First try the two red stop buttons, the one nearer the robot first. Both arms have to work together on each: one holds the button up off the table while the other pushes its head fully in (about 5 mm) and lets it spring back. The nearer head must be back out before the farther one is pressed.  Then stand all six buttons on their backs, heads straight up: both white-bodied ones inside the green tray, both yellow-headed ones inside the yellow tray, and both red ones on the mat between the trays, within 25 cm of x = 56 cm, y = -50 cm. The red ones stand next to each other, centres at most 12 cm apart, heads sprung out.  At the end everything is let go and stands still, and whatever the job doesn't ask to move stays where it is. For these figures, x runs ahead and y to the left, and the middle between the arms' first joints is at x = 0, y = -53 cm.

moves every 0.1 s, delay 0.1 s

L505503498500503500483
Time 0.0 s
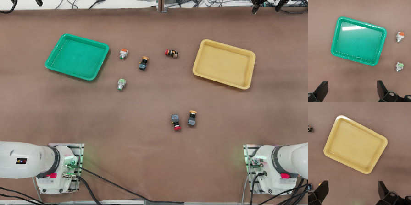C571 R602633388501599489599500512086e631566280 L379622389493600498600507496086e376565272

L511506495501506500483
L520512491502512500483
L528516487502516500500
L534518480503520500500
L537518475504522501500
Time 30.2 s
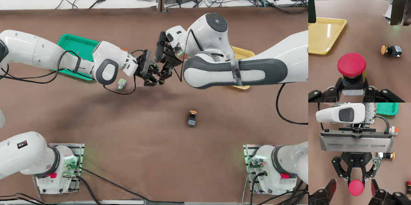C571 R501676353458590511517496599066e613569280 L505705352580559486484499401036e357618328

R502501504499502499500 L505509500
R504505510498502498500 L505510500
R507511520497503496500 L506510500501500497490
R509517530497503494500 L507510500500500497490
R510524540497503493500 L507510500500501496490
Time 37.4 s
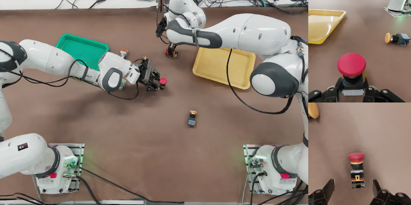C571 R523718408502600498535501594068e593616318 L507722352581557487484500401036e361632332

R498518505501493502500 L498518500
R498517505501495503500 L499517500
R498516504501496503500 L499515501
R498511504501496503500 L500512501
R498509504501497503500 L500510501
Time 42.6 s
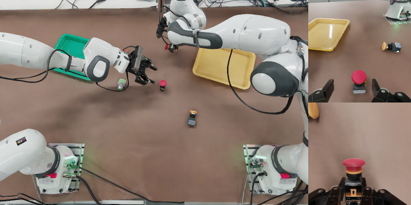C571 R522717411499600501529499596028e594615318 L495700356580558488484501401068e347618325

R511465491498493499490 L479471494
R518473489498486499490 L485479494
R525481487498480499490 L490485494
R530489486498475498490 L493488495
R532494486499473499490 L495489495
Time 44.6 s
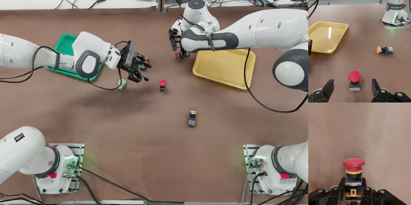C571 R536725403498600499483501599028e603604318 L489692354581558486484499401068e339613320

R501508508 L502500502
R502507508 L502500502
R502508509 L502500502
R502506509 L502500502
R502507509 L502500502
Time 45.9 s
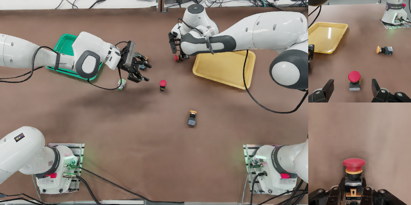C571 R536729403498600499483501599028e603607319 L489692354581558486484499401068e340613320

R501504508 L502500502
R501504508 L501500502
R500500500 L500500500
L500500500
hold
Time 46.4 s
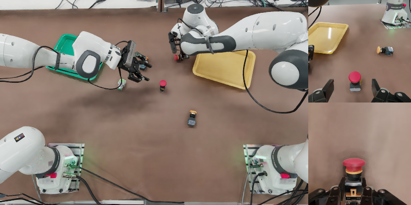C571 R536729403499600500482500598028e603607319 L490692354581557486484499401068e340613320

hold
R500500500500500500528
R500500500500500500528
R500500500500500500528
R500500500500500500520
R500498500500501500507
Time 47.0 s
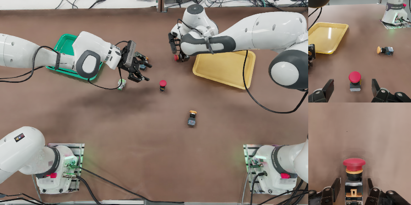C571 R536730403499600500482500598056e603607319 L490692354581557486484499401068e340613320

R500497500
R500497500
R500497500
R500497500
R500497500
R500497500
R500497500
R501498499501500495500
R502498499501500489500
R503499498502500482500
R501499499503500477500
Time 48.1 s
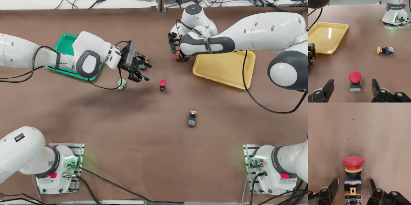C571 R537729404504600501482500598056e601608319 L490692354581557486484499401068e340613320

R499501501504500475500
R498504503505500474500
R499506505505500477500
R500507506504500480500
R501507507503500487500
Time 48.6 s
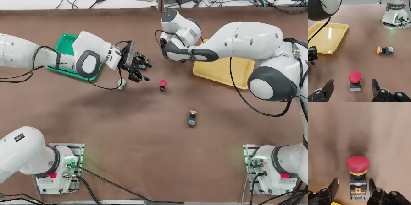C571 R537727402535593507482500598056e589616315 L490692354581557486484499401068e340613320

R501505507501501492500
R503503506500501496500
R504501505
R503500503
R503500501
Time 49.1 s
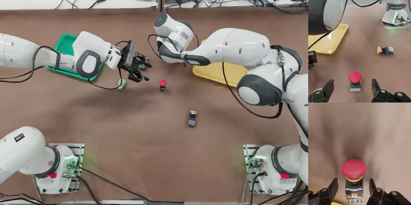C571 R537729404540591508482499598056e585622314 L490692354581557486484499401068e340613320

R502501500
R502502499
R502502499
R502502499
R502502499
R502502499
R502502499
R502502500
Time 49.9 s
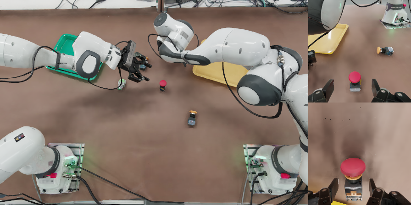C571 R538728404541591507483500599056e585623315 L490692354581557486484499401068e340613320

R501502500
hold
hold
hold
hold
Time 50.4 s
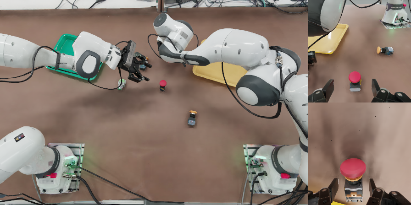C571 R538729404542591507483500599056e585624315 L490692354581557486484499401068e340613320

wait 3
R499500499500499500460
R499500499500499500460
R499500499500499500460
R500500500500499500461
R500500500500500500472
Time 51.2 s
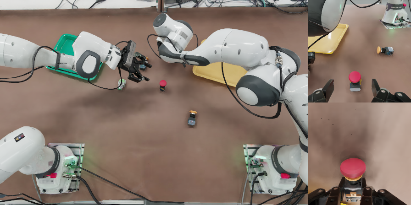C571 R538729404542590507482500598028e585624315 L490692354581557486484499401068e340613320

R500500500500500500472
R500500500500500501472
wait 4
R500494500
R500488500
R500477500
R501466500
R500456497498499502490
R501451493496499502490
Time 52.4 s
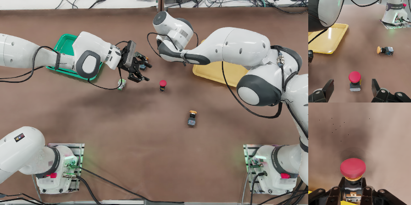C571 R537723405541591509482499598028e586621314 L490692354581557486484499401068e340613320

R499452486491498506490 L502498501503502501500
R496456480487497510490 L505497503506504503500
R494466475483495514490 L509494505511507505500
R493474473481494517490 L514491507516510507500
R493483471481494518490 L518488511520513509500
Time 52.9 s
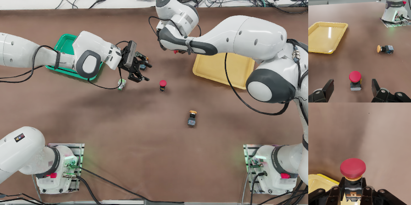C571 R534710403533594502476507597028e589614314 L490692354579559487482503402068e342611320

R492488470481494519490 L521487514522515511500
R490492469481493519490 L521486517523517512500
R488493469482493520490 L521486518523518512500
R487493470483493521490 L520486520523519512500
R487492471483493521490 L518487520522519512500
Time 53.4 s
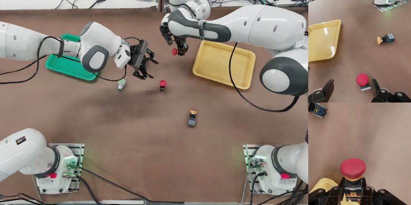C571 R531707396512598482464521591028e597610318 L497687356570571490464522409068e353600318

R487491472484493522490 L517488520521519512500
R486491472485494522490 L517489521520519512500
R486490472485494522490 L516491521518518512500
R485490472486494522490 L515492521517517512500
R485491473486494523490 L513495521515516511500
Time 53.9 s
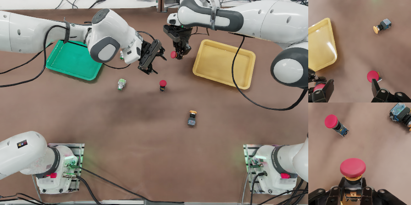C571 R527706388490593464448527581028e605609321 L504682359558581494443535426068e364594316

R484491474487495523490 L511496522514516511500
R484493476487496522490 L510497522513515510500
R484494478488496521490 L509498522512515510500
R484495479489497520490 L509498521511515510500
R484495479489497520490 L509499521510515510500
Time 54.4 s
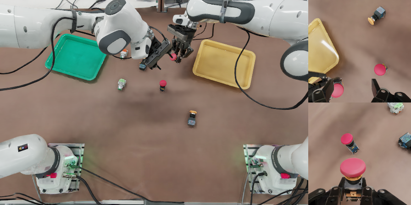C571 R523704381471581449434522572028e612610325 L509677362547588498426538445068e374591315

R484494480489497519490 L509499521510515510500
R485493481489498519490 L508500521510515510500
R485492481489498519490 L508500521510515511500
R485491481489498520490 L508501521509515511500
R486490480490498520490 L508503522509516512500
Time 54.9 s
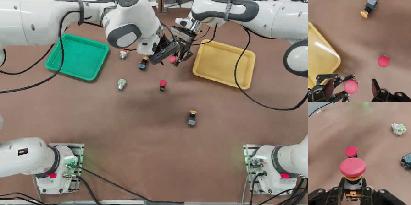C571 R520704376459569440428515567028e616613327 L513674364539592501415536461068e381592315

R487490481490499519490 L508505522509516512500
R489490484492500514490 L505508520506512510500
R490490486492500513490 L502513518504509508500
R489489486492500513490 L500519518503508507500
R489489485492500513490 L498523518502508506500
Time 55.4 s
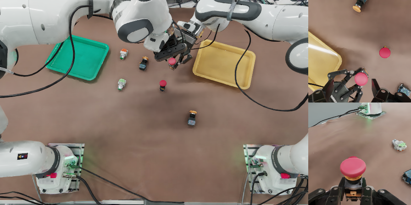C571 R517703372450556434423506564028e620617330 L517671366530595505407530477068e389592314

R489490485492500513490 L497525516501506505500
R490490486492500513490 L497526514500505504500
R491490489493500511490 L497524513499504504500
R493490491494501508490 L498522512499503503500
R494490494495501505490 L499521511499503503500
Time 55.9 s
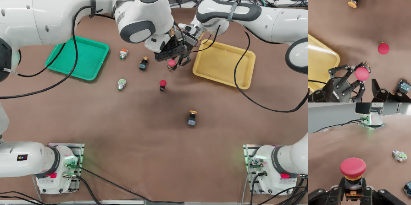C571 R515703369445547431422501562028e622620331 L517673367527596506406528480068e390593314

R494489495496501504490 L499520511499503503500
R494489495496501504490 L499520511498503502500
R494489495496501504490 L498520511498503502500
R495489496496502504490 L498520512498503502500
R495490496496502503490 L498520512498503502500
R495490496496502503490 L498520512498503502500
R495490495496502503490 L498520511498503502500
R494490495496501503490 L498520511498503502500
R494490495496501503490 L500519509498502502500
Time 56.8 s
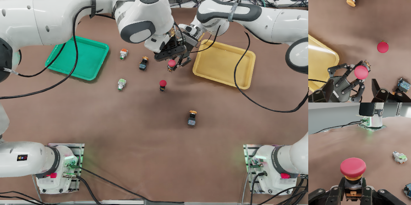C571 R515703369445547431422500562028e622621332 L516674368526596507406527481068e391593314

R494490495496502503490 L502518506497502501500
R495491496496502503490 L502518505497502501500
R495491496496502503490 L502518505497502501500
R495491496496502503490 L502518505497502501500
R494491496496502503490 L502518505497502501500
R494491496496502503490 L502518505497502501500
R496492495497501503490 L503517504497502501500
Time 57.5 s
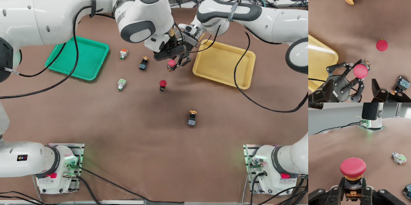C571 R515702369444546431422500563028e622621332 L516675369525596508405526482068e391594315

R497493495497501502490 L503514503497501500500
R497494496497501502490 L503510501
R497494496497501502490 L501506500
R497494495497501502490 L500503499
R497494495497501502490 L499502499
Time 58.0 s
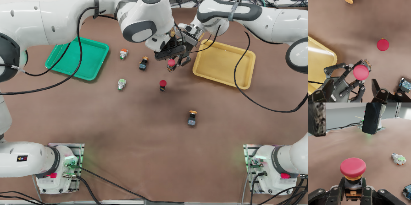C571 R515702369444545431422500563028e622621332 L517678370526596505405526482068e392597317

R497494495497501502490 L499502498
R497495496497501502490 L499502498
R497495496497501502490 L499502498
R498496496 L499502499
R499496497 L499502499
R499496497 L499502499
R499496497 L499502499
R498496497 L499505499499500500460
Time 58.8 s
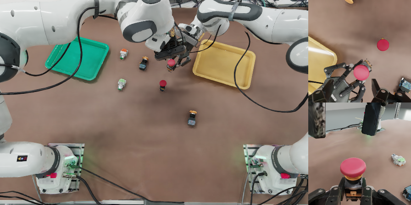C571 R514702369444544430422500563028e622621332 L517678370526597505405526483068e392597317

R498496496 L500508499499500500460
R498496496 L500507499499500500460
R498497497 L501509498500500500460
R499497497 L501510498500500500464
R499497497 L501508499500500500472
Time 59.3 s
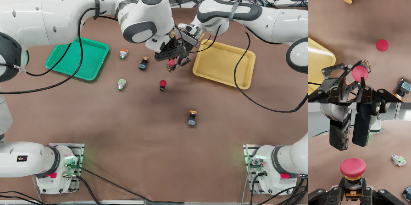C571 R514702368443544430422500563028e622621332 L516680370525597505405525483016e392598317

R499497497 L502508499500500499484
R499497497 L502509499
R498497497 L502507499
R499497498 L503509499
R499498499 L503510499
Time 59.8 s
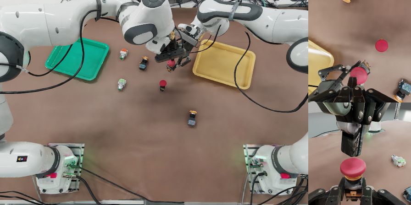C571 R514701368443543430423500563028e623621332 L516682370524597504405525483000e393598318

R499498499 L503508499
R499498499 L503509498
L503509498
L502507498
L502509498
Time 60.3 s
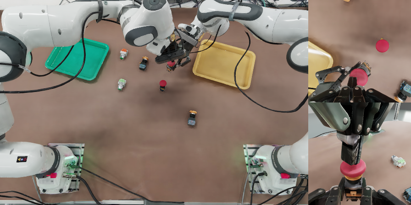C571 R514701368443543430423500563028e623621332 L517685370524597504405525483000e393600318

L502510498
L502508498
L501510497
L500512497
R499498500 L499514497
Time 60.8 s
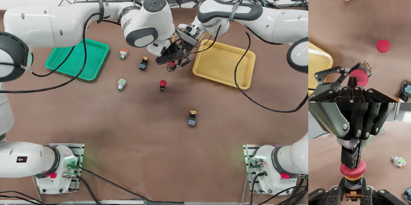C571 R514701368443543430423501564028e623621332 L517686370525597504405525484000e394600319

R499498500 L499516497
R498497500 L498519496
R498497499 L498520496
R498497499 L497523495
R498496499 L496525495
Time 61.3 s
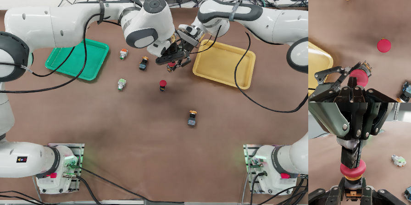C571 R515702368443542430423501564028e623621332 L518687370525597505405526484000e394600319

R497495499 L496525495
R497494500 L496526494
R497494500 L495527494
R497494499 L495527494
R497493499 L494529493
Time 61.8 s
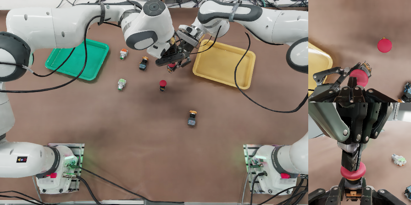C571 R515703368442542430423501564028e623621332 L518689370526596505405526485000e394601319

R497491499 L494531493
R497490499 L494531493498497501500
R496489499 L493533492498497501500
R496488499 L492535492498498501500
R496487499 L500500500500500500500
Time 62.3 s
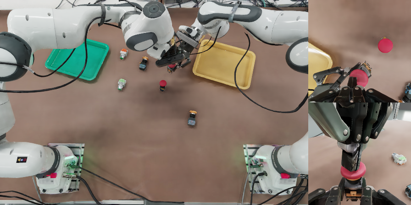C571 R515704368442543430423501564028e623622332 L518690370526596506405527485000e394601319

R496487499
R496487498
R497489498 L498501498
R498491498 L497505497
R499493499 L496499496
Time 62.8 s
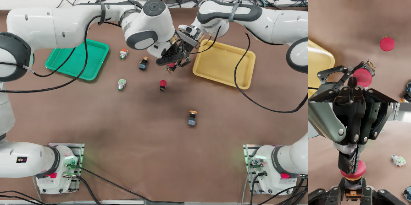C571 R514702368442542430423500564028e623621332 L519688371527596506405528485000e394601319

R500494499 L495492496
R500494500 L495481496
R501495500 L494471496
R504499502 L494468496
R507506503501501497490 L493466495
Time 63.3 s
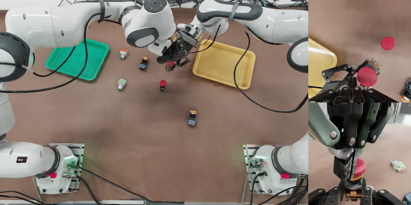C571 R512699367442541429422498563028e623621332 L520684372527596507405528485000e394600319

R508510504500501497490 L492471494
R508511504500501497490 L491477494
R508512503500501497490 L491485493
R508512504500501497490 L491490493
R508512504500501497490 L491492493
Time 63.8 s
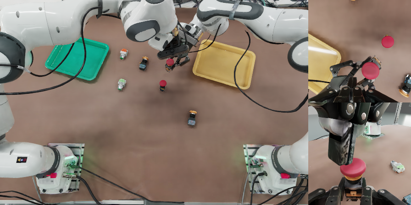C571 R512698367442541429422498563028e623620332 L520677372527596507405527486000e394598317

R508512504500501497490 L492493493
R508512504500501497490 L492493493
R508512504500501497490 L492493494
R507512504500501497490 L492494494
R505510502500501497490 L492495494
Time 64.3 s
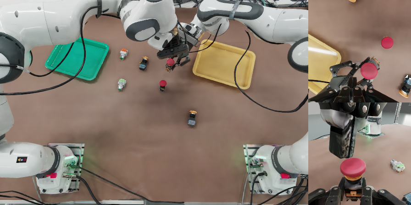C571 R513699367442542430422499563028e623620332 L520676372527596506405527485000e394598317

R502506501 L492495494
R500504500 L492496495
R500504499 L492496494
R500504499 L493496495
R500504499 L494498495
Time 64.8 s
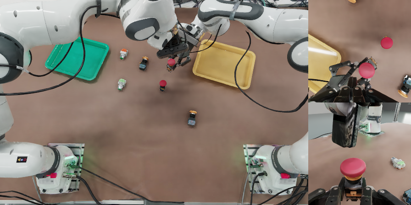C571 R514700368442542430423499563028e623620332 L519676372527596506405527485000e394598317

R500504499 L494499494
R500504499 L494499494
R500504499 L494499494
R499503499 L494499494
R499503500 L494499494
R499502500 L494499495
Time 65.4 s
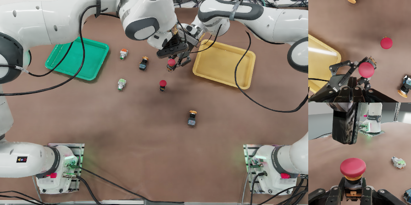C571 R514700368443542430423500563028e623620332 L519676371527596505405527485000e394597316

R499502500 L495499497
R499502501 L497500498
R499502501
R499502501
R499502500 L503500500
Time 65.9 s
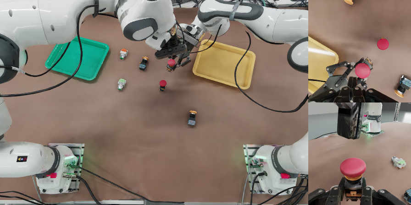C571 R514700368443542430423501563028e623620332 L517675370525597506405526485000e393596316

R499502500 L503500501
R499502501 L503500501
R499505501 L498504503500501500540
R499507501 L494507505501503501540
R498512500 L485515510501505502540
R497516500 L479521513501507504540
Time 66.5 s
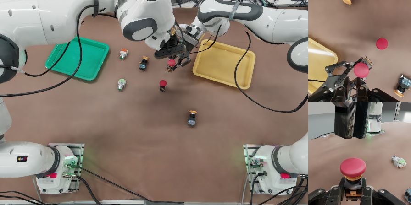C571 R515701367443542430423501563028e623621332 L516676371525597505404525487026e392596316

R496519500 L472526517501508505540
R496522501 L470530518501509506530
R496522502 L469532519501510506517
R496522503 L470533518501511506500
R496522504 L472533518501511506500
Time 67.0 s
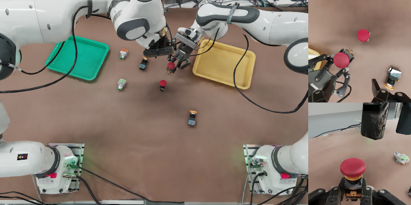C571 R514707366443542429423503564028e622623332 L503685376518598504402518498069e388596317

R496522504502500503490 L474533518501511506500
R496522505503500503490 L477532518501511505500
R496522506503499503490 L479532518501510505500
R496522506503499503490 L482531517501509504500
R496522506503499502490 L484530517501509504500
